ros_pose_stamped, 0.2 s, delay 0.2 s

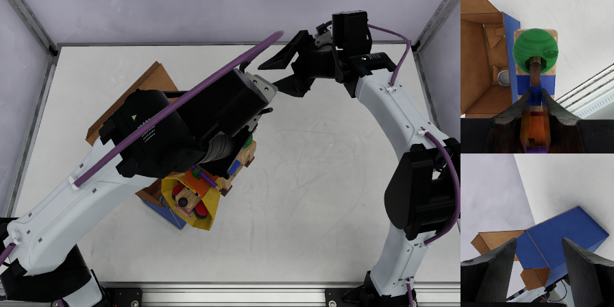R 475 -85 221, 44 74 -51, -27 -44 -86, 56. L 227 13 321, 46 -31 -84, -61 -80 -4, 12. Camera -25 -3 869, 42 1 -91, 0 -100 -1
right_pose: {position: {x: 0.4745, y: -0.0854, z: 0.2208}, orientation: {x: -0.837, y: 0.233, z: -0.130, w: 0.478}}
right_gripper: {position: 0.0556}
left_pose: {position: {x: 0.2269, y: 0.0126, z: 0.3205}, orientation: {x: 0.906, y: -0.312, z: 0.278, w: 0.073}}
left_gripper: {position: 0.0121}

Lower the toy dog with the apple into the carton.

right_pose: {position: {x: 0.4743, y: -0.0855, z: 0.2206}, orientation: {x: -0.837, y: 0.233, z: -0.129, w: 0.477}}
left_pose: {position: {x: 0.2602, y: 0.0352, z: 0.3495}, orientation: {x: 0.892, y: -0.294, z: 0.325, w: 0.108}}
left_gripper: {position: 0.0000}
